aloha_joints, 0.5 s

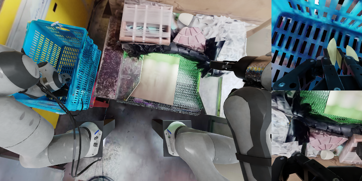R joints -5 -63 -8 -161 -3 126 -7, 347 -373 389, 46 0 -89, 2 100 1, 88. L joints 10 35 17 -143 -3 150 25, 251 490 -91, -46 -7 -88, -9 100 -3, 19. Camera 163 -5 867, 15 -2 -99, -1 -100 2
[0.166, 0.613, 0.297, -2.502, -0.053, 2.617, 0.435, 0.21, -0.088, -1.094, -0.134, -2.814, -0.049, 2.198, -0.122, 1.00]

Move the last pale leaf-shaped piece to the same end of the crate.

[0.142, 0.552, 0.319, -2.524, -0.039, 2.583, 0.425, 0.42, -0.088, -1.094, -0.134, -2.814, -0.049, 2.198, -0.122, 1.00]
